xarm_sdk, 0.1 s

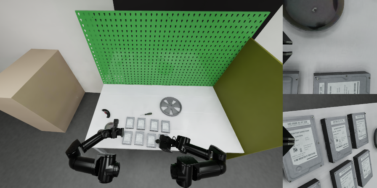R 281 -124 79, 22 70 -68, 96 -29 0, 0. L 375 293 67, 34 -1 -94, 1 -100 1, 11. Camera -51 15 1299, 62 3 -79, 4 -100 0
right.set_servo_cartesian([280.7, -124.1, 78.7, 179.6, -47.1, 73.5])
right.set_gripper_position(0)
left.set_servo_cartesian([375.1, 292.9, 66.7, 179.3, -20.1, 0.7])
left.set_gripper_position(90)

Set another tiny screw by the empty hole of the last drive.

right.set_servo_cartesian([281.0, -124.3, 78.7, 179.5, -47.1, 73.5])
left.set_servo_cartesian([388.1, 328.4, 66.3, 179.9, -19.6, 5.5])
left.set_gripper_position(92)
